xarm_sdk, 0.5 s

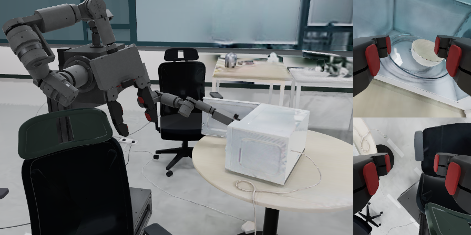R 415 -417 384, 28 2 -96, -66 -72 -21, 106. L 914 224 121, 92 -19 -33, -13 -97 19, 106. Base. Camera 800 -1547 847, -19 92 -34, 98 20 0
right.set_servo_cartesian([415.0, -416.6, 383.9, -167.8, -10.8, -45.0])
right.set_gripper_position(850)
left.set_servo_cartesian([914.0, 223.7, 121.0, 150.3, -67.5, 20.3])
left.set_gripper_position(850)
base.move(0.0, 0.0, 0.0)

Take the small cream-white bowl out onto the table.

right.set_servo_cartesian([415.1, -416.3, 383.9, -167.7, -10.8, -45.0])
left.set_servo_cartesian([937.2, 221.8, 125.2, 149.4, -67.6, 21.1])
base.move(0.0, 0.0, -0.1)
